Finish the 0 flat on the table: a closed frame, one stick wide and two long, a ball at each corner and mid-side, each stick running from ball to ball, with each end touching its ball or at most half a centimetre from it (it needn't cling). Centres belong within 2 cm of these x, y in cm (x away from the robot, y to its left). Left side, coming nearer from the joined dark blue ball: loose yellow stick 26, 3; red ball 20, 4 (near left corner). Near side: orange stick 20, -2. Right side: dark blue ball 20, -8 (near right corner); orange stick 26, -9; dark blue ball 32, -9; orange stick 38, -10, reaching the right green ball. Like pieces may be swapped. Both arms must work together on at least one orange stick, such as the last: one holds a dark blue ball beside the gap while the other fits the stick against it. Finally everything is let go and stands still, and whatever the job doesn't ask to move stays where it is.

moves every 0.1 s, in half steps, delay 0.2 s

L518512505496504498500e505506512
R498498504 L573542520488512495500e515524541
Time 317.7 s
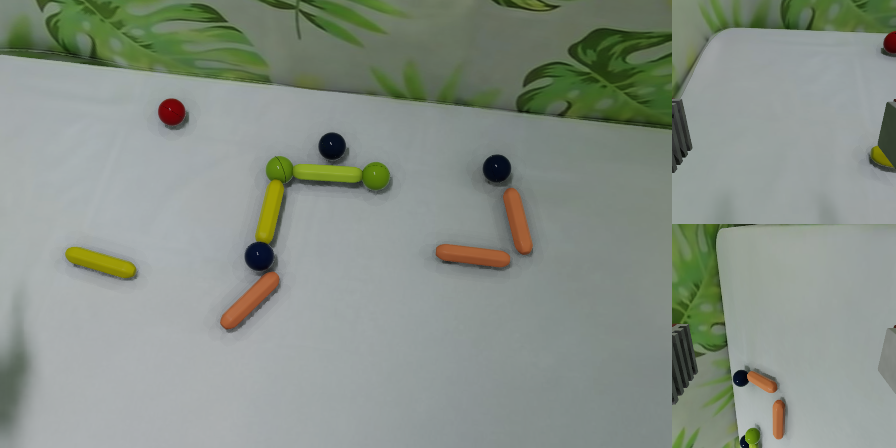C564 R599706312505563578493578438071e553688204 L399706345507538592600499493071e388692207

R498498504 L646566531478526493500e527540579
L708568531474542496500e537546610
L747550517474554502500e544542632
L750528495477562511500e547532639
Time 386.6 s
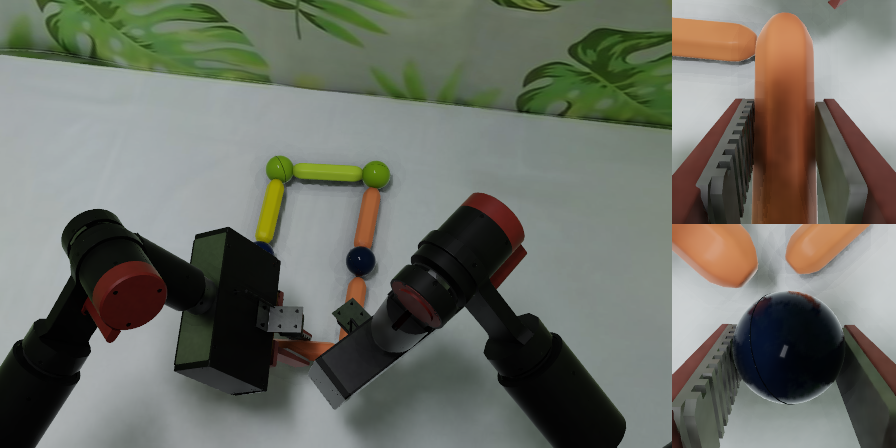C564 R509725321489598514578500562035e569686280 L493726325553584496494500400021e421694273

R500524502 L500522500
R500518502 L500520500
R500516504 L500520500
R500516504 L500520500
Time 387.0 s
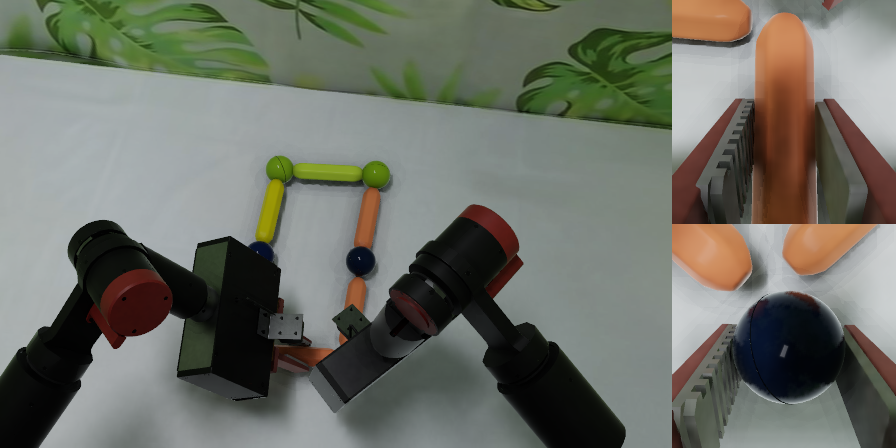C564 R509731321489598514578500562034e571687278 L492731325553584496494500400021e419695272

R500508502 L506510500
L514500499
L514498499
L512498501
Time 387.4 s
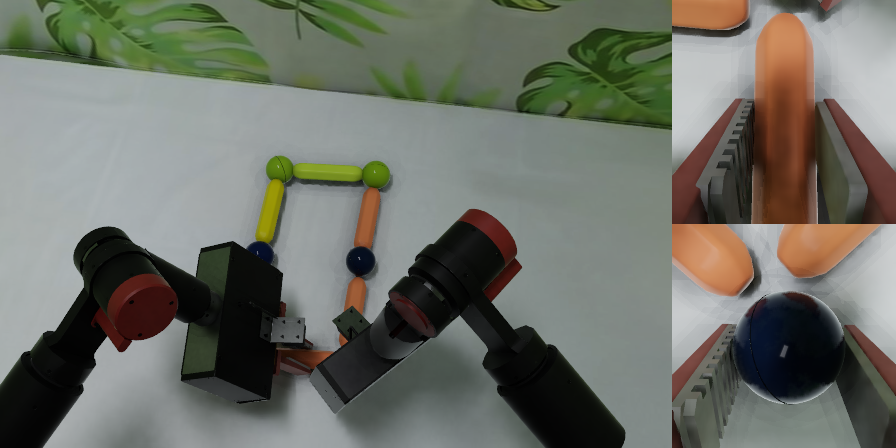C564 R509733322489598514578500562034e571688277 L493734325554584497494500400021e419695271

R496500500 L502500500
R492500500 L494500500
R490500501 L492500500
R490498501 L492500498
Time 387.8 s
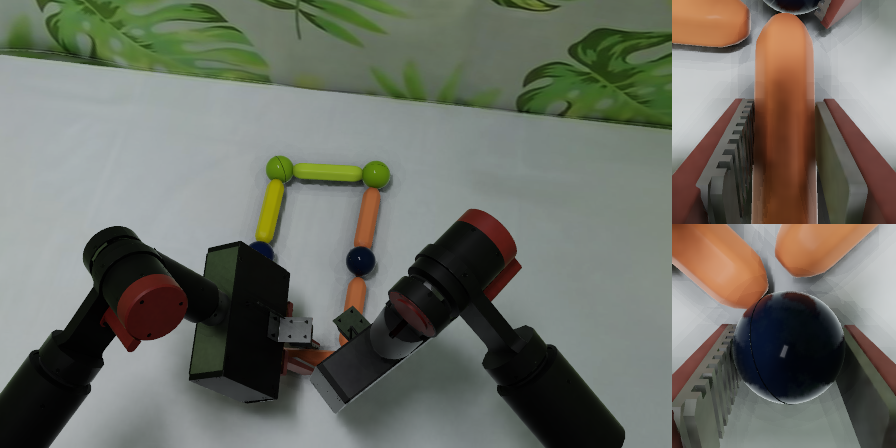C564 R509733322489599513578500562034e571688277 L495734325553585497494500400021e420695271

R492498500 L492500498
R494500502 L492500500
R494500502 L494500500
R494500500 L494500498
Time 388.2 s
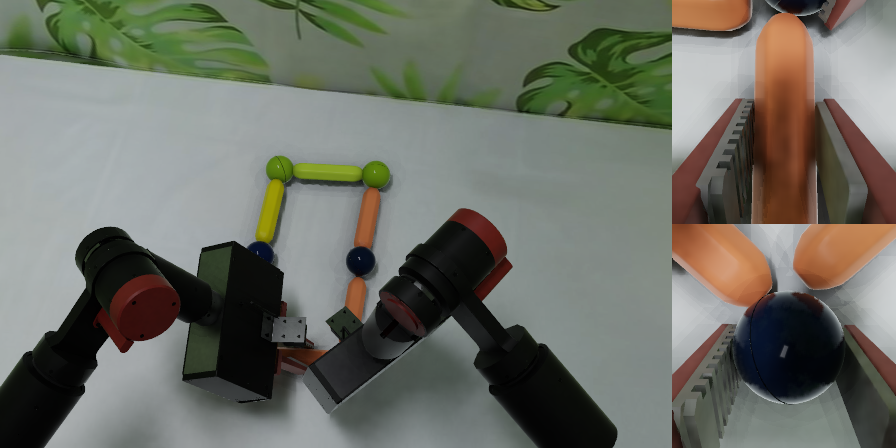C564 R507733322489599513578500562034e569687277 L493734325553585497494500400021e419695271

R494498500 L494500498
R494498500 L496502500
R494500500 L496500500
R494500500 L496500500
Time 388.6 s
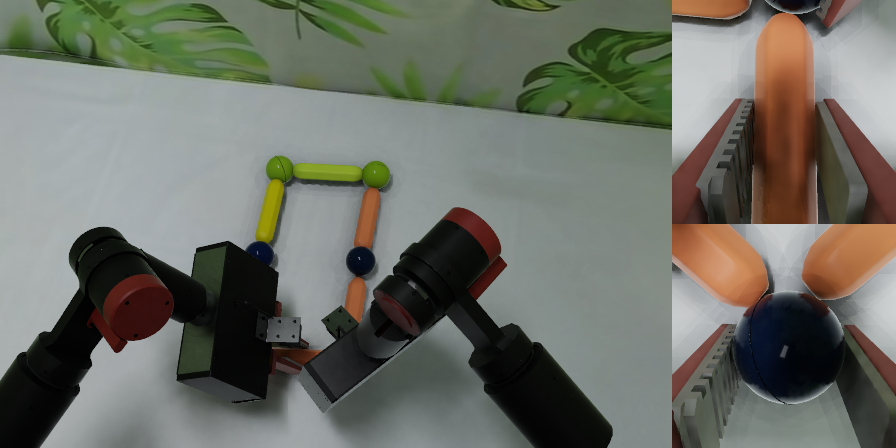C564 R506733322489599513578500562034e569687278 L492734325553585497494500400021e418696271

R496500502 L496500498
R496500504 L496500498
R496500504 L496500500
R494498504 L496500500
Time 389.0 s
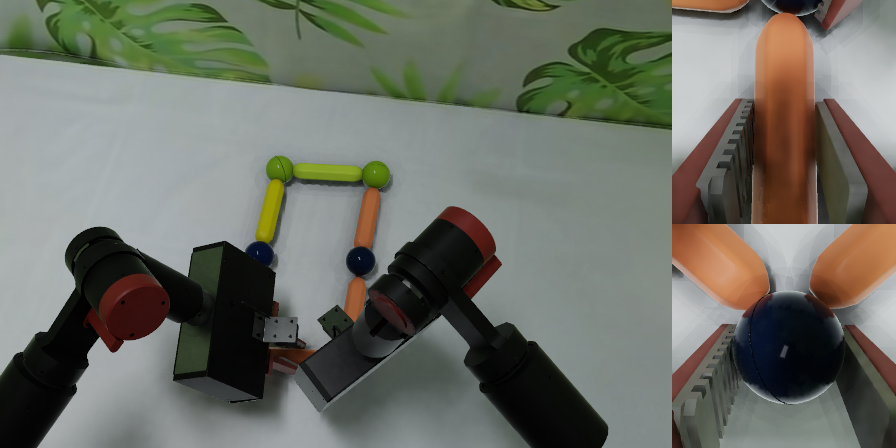C564 R505733322489599513578500562034e568687278 L491734325553585497494500400021e417696271

R494498504 L496500500
hold
hold
hold
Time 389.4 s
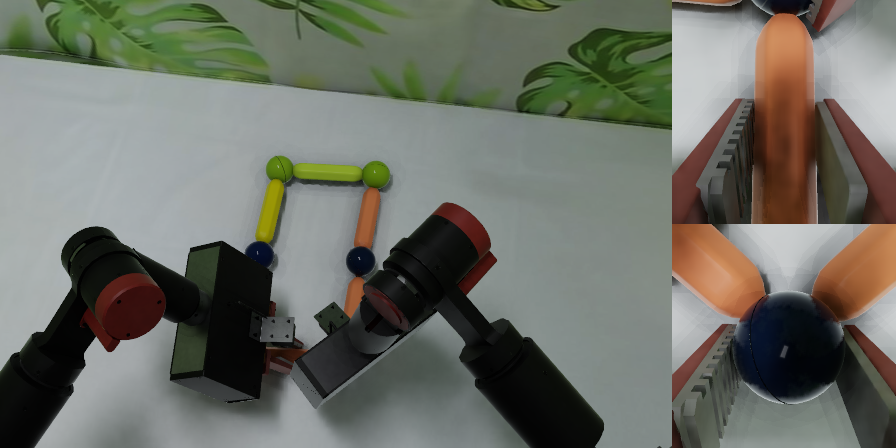C564 R504733323489599513578500562034e567686278 L490734325553585497494500400021e417696270

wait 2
L500500500500500500514
L500500500500500500510
L500502500500500500507
hold
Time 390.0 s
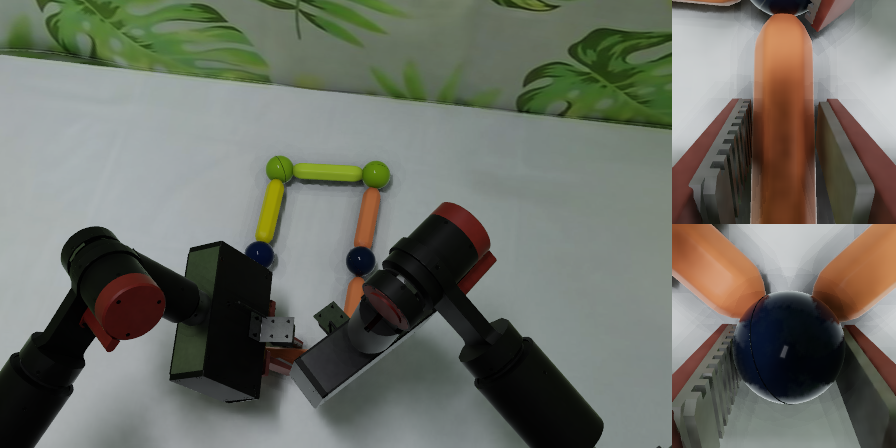C564 R504733323489599513578500562034e567686279 L490734325553585497494500400024e417696270

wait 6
R500500500500500500514
R500500500500500500512
R500500500500500500509
hold
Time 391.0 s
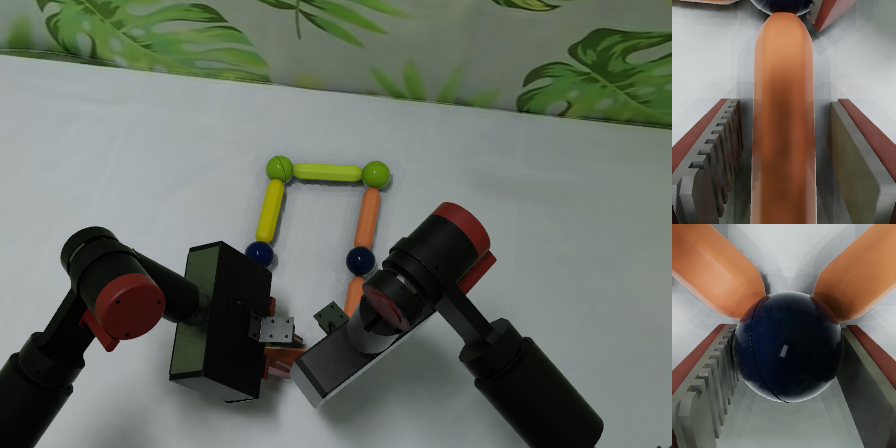C564 R504733323489599513578500562041e567686279 L490734325553585497494500400031e417696270

hold
hold
R500494498 L502490500
R500486500 L504482502
R500478500 L502476502
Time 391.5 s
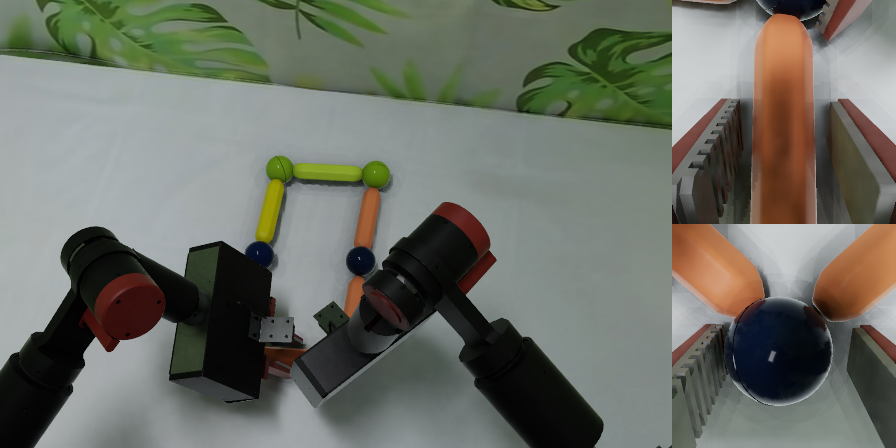C564 R504733323489599513578500562046e567686279 L490734325553585497494500400031e417696270

R498472500 L500472500
R498472500 L500472500
R500472500 L502472500
R500472500 L502470500
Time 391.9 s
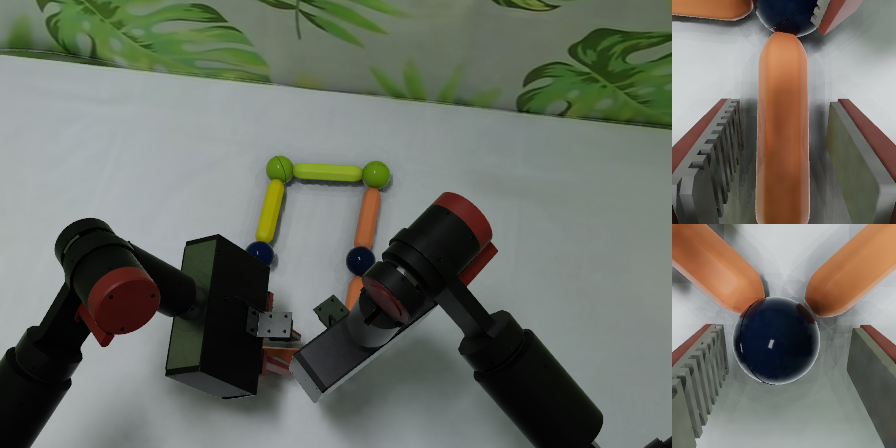C564 R504729324490599514578499562046e566685280 L489730325553585497494500400031e418695272

R500472500 L500470500
R500478500 L500476500
R500490500 L502490500
hold
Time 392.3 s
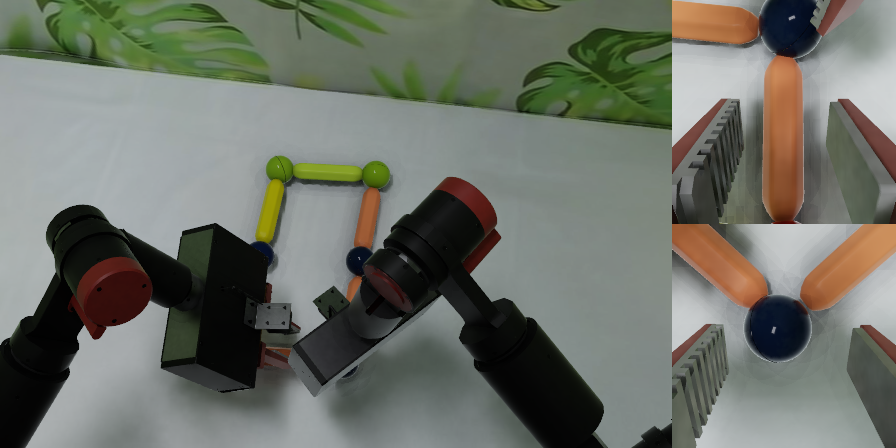C564 R504723324490599514578499562046e565683282 L490724325553585497494500400031e419694274

hold
hold
L488496503500494500500e498502494
L457486511500480500500e493510478
L417480517500464500500e485518459
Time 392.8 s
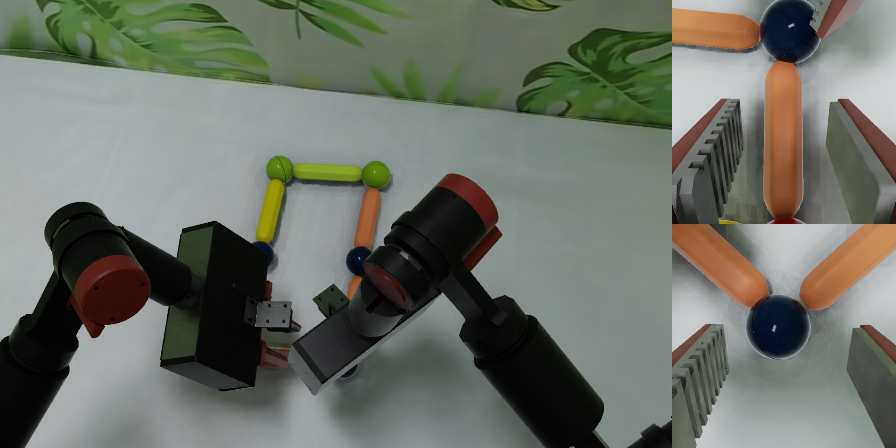C564 R504722324490599514578499562046e565682282 L490723325553585497495500400031e420694273

L385478515500452500500e481522445
L370482506500448500500e480522441
L382486497498454500500e483516447
L424492495498470502500e490510469
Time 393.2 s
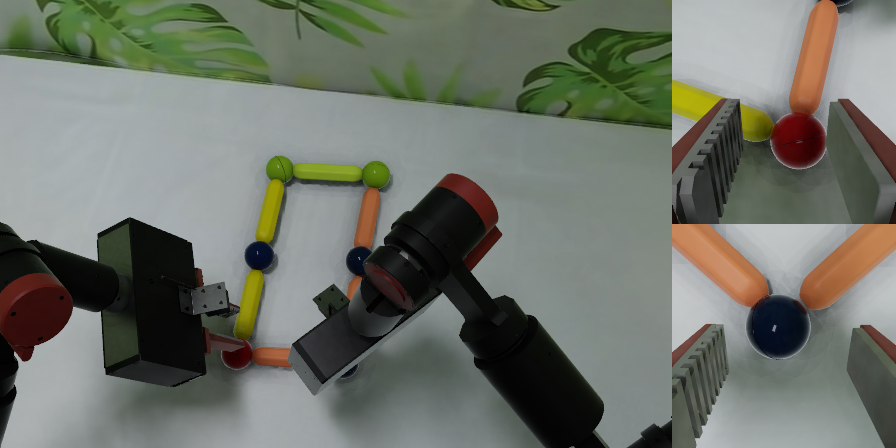C564 R504722324490599514578499562046e565682282 L471717328553584513523500403031e417697266

L470498498500488502500e495504486
L494502498
hold
hold
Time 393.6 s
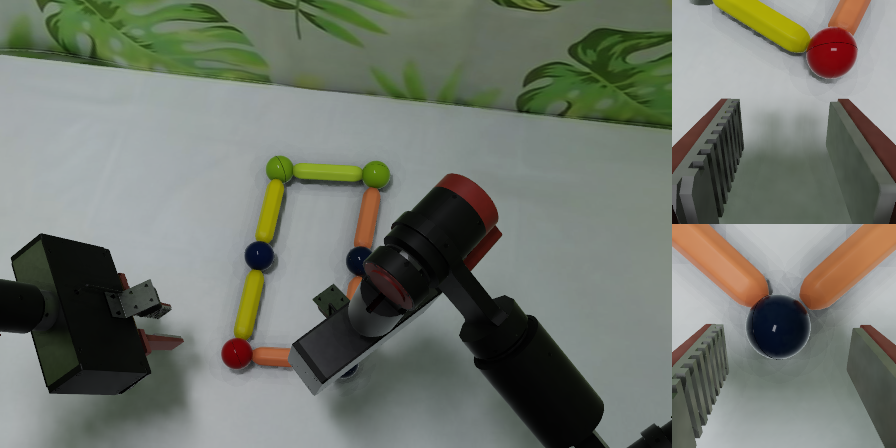C564 R504722324490599514578499562046e565682282 L458716328549585521540500408031e415699260

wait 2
R504498500500504500500e504500504
R520492503498514502500e519498509
R540486504500524502500e537498516
R558482502500532500500e551496523
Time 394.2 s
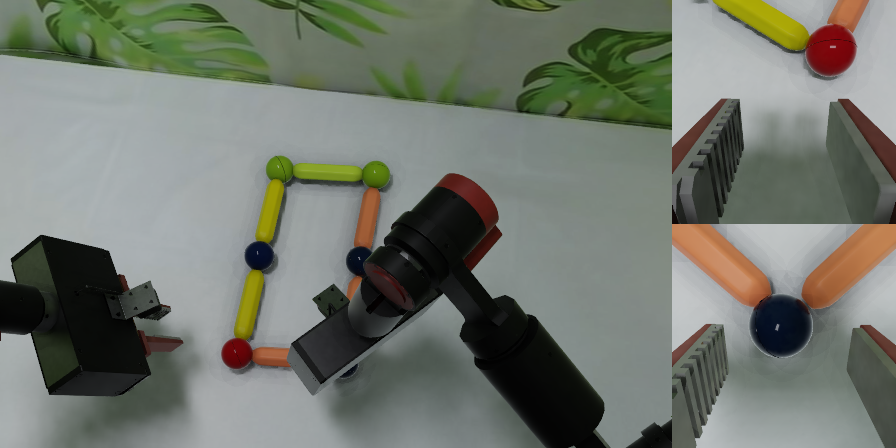C564 R504721323489598514580500560046e566682283 L458716328549585521540500408031e415699259

R568482500500536500500e560492524
R572482498500536500500e561490522
R568484494500532498500e557490519
R554488493500526498500e545490515
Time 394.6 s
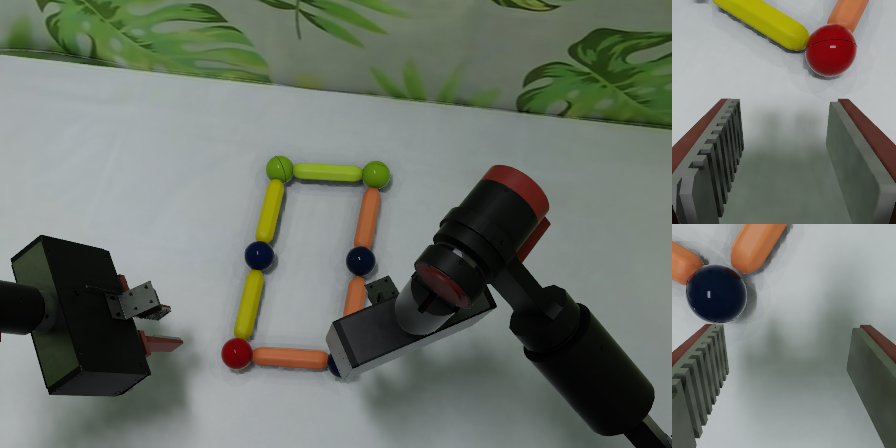C564 R516718323492598516593502538046e576681287 L458716327549585521540500408031e415699259

R534492496500514498500e529494508
R514498499e510498503
hold
hold
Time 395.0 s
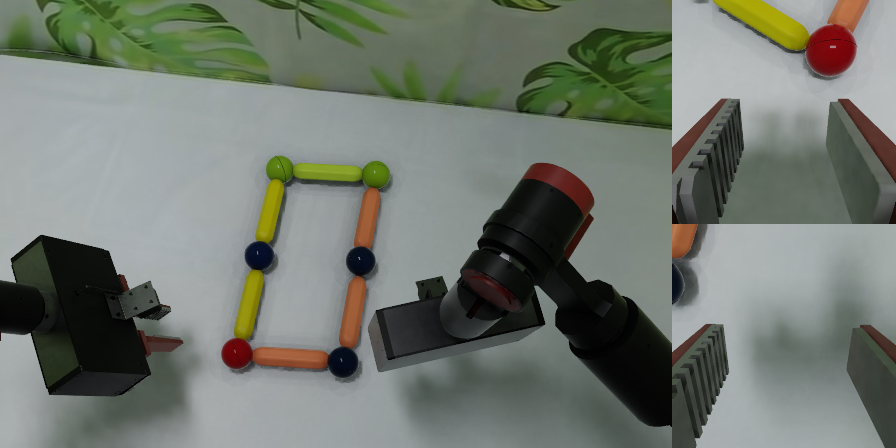C564 R525716322495599516597501523046e584680290 L458716328549585521540500408031e415699259

hold
hold
hold
hold
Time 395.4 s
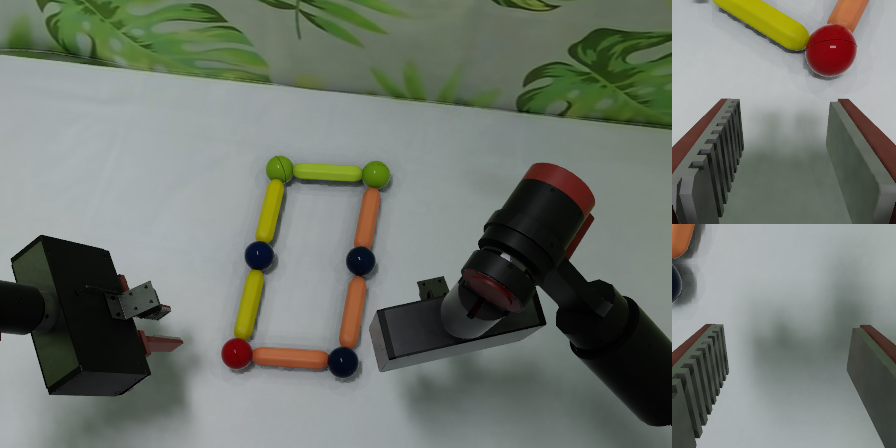C564 R526716322496599516597500523046e584680290 L458716328549585521540500408031e415699259

hold
hold
hold
hold
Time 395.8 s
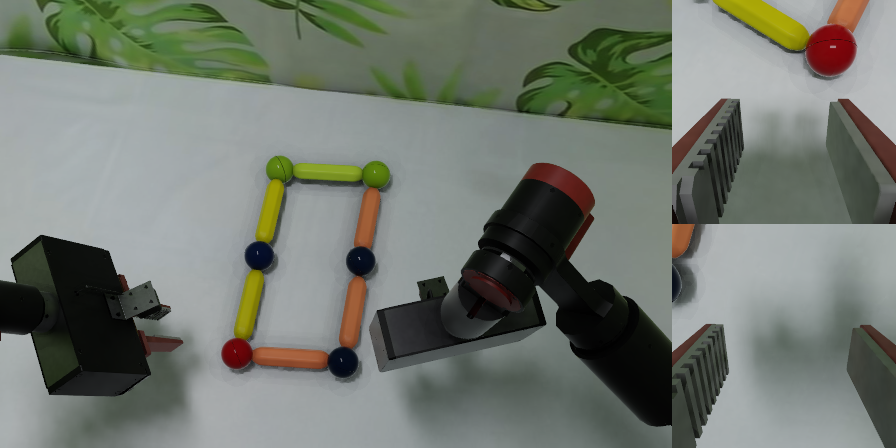C564 R526716322496599516597500523046e584680290 L458716328549585521540500408031e415699259

hold
hold
hold
hold
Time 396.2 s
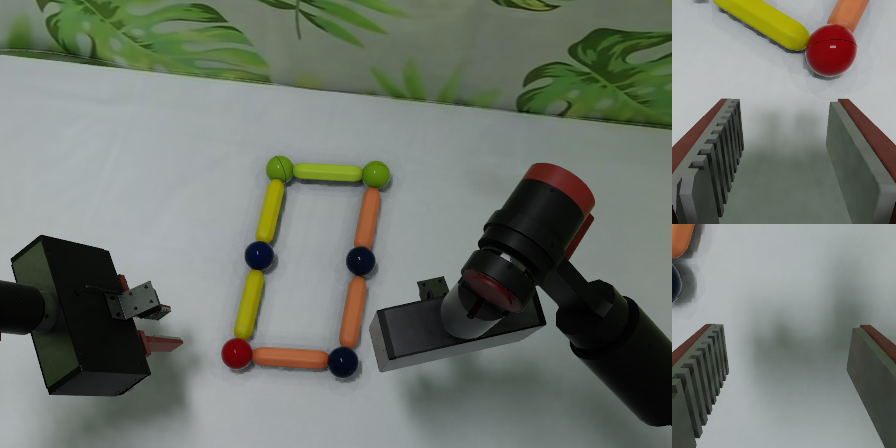C564 R526716322496599516597500523046e584680290 L458716328549585521540500408031e415699259

done
